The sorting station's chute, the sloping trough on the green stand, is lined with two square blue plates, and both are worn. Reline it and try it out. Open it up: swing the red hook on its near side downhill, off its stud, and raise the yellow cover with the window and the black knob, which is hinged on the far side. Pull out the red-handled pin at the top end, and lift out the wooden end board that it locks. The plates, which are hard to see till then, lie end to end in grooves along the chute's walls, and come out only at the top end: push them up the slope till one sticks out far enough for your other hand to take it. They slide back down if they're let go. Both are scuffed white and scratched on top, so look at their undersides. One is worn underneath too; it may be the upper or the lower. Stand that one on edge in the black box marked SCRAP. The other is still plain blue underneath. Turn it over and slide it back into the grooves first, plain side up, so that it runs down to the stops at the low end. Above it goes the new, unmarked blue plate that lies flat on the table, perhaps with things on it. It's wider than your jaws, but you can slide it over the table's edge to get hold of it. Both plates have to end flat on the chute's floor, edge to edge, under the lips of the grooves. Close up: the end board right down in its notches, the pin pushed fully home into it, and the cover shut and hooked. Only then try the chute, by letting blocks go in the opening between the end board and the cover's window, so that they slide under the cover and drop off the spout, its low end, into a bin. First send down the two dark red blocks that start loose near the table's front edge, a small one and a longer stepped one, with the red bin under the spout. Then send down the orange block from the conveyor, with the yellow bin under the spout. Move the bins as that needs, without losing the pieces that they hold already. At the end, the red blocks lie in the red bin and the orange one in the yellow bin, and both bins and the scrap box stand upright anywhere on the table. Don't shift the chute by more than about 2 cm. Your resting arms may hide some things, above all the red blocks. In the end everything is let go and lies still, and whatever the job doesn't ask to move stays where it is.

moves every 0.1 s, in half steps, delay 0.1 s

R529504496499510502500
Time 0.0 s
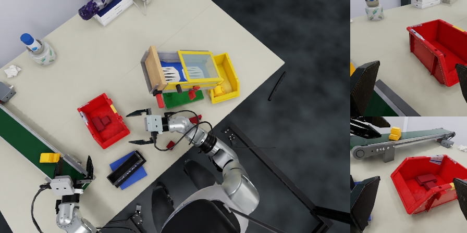C575 R460678289401506488487485598082e544681263 L420678266493517598600503507082e457676191

R559508491499520502500
R577504488501526506500
R551490495503518505500
R551488500503520505500
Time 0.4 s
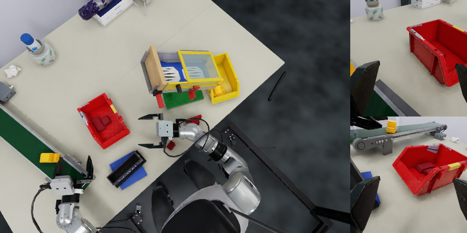C575 R471682286400506500499487599082e552683256 L420678266493517598600503507082e457676191

R563492502502524504500
R581500502499528504500
R556490501502520504500
R556486507502520504500
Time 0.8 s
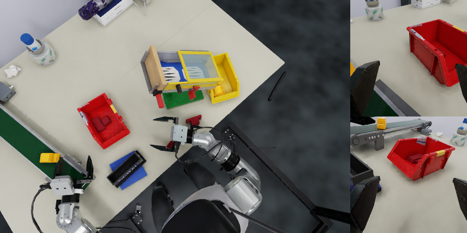C575 R483682287401505515514487598082e561682247 L420678266493517598600503507082e457676191

R565488509500522503500
R581494512496528502500
R556490510497520503500
R555488514497520503460
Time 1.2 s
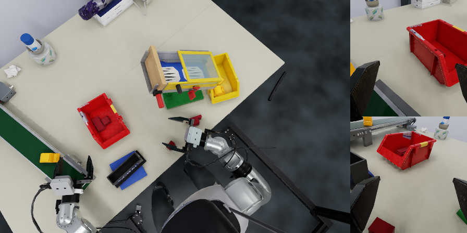C575 R494682288404505528527488595082e567680239 L420678266493517598600503507082e457676191

R567490519496524502460
R582492523494528501472
R560490518497520500491
R558488521497520500500
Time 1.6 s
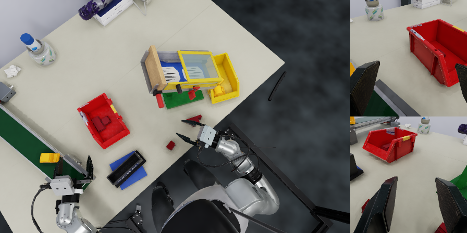C575 R506681292409506541540490591041e571677233 L420678266493517598600503507082e457676191

R565490525494522501500
R580492532491528498500
R561496524493520499500
R559496525491522498500
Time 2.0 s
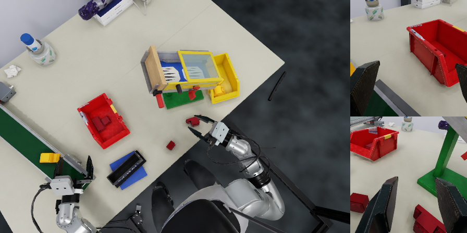C575 R516678296415507552552492585041e573674230 L420678266493517598600503507082e457676191

R566496533491524498500
R581498540488528496500
R563498531493522496500
R563500533491522495500
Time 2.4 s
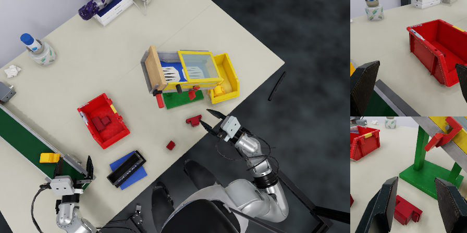C575 R526677302422510562562495578041e575672230 L420678266493517598600503507082e457676191

R568500540489526494500e520478511
R579500549487530494500
R562502535490522497500
R564502539490524497500
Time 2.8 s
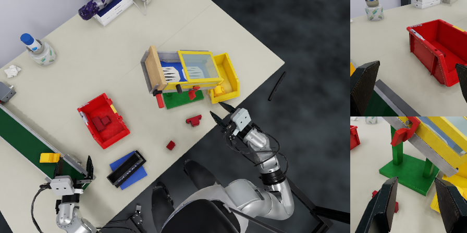C575 R536676309431515571571497570041e578669233 L420678266493517598600503507082e457676191

R567502547488526496500
R577502555487530494500
R561504539490524497500
R558506542490524497500
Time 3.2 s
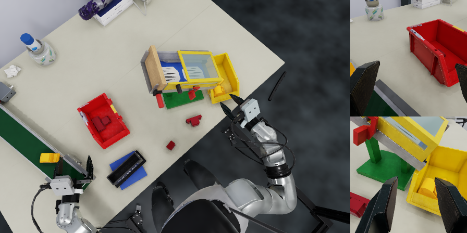C575 R545676316441520578580499560041e579668237 L420678266493517598600503507082e457676191

R562508551488528496500
R567510557487530494500
R561518552488530496500
R551522545490528497500
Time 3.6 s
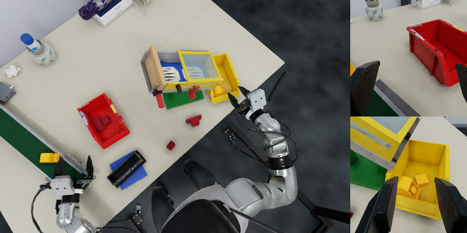C575 R553677325453525585588501548041e579667243 L420678266493517598600503507082e457676191

R544522538491524495500
R535518526492518494500
R528520520494514495500
R521520515495514496500
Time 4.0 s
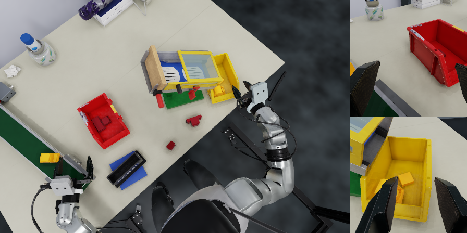C575 R557680331462529588592502539041e578667248 L420678266493517598600503507082e457676191

R519518515497512497500
R518516512498510496500
R518516512498510496500
R518512512498510496500
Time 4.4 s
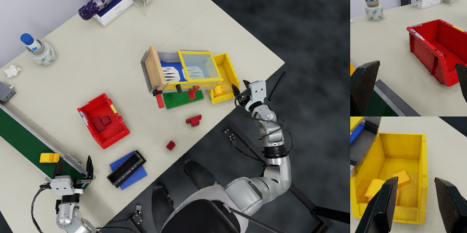C575 R557683333466530589594502535041e577668250 L420678266493517598600503507082e457676191

R517514511497510497500
R516510508497508497500
R515506504498506496500
R516504500498504496500
